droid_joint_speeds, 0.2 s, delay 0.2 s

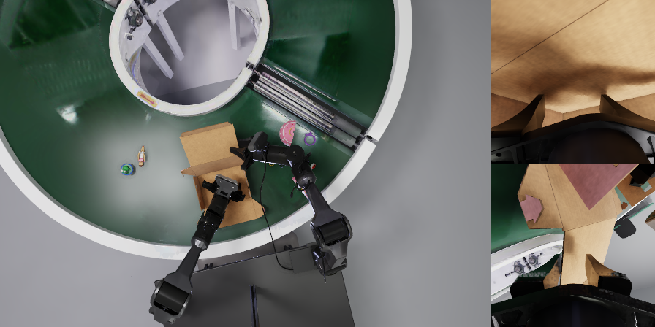R joints 9 121 -82 83 49 -75, 487 -85 125, 43 79 -44, -59 62 53, 33. L joints -41 117 -70 5 11 -9, 369 -29 19, 56 -38 -73, 59 81 4, 60. Camera 380 -85 1189, 4 -2 -100, -26 -97 1

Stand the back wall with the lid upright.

[0.00, -0.17, 0.34, 0.19, 0.10, -0.59, 0.60, 0.01, -0.01, 0.01, -0.03, 0.00, 0.04, 0.29]
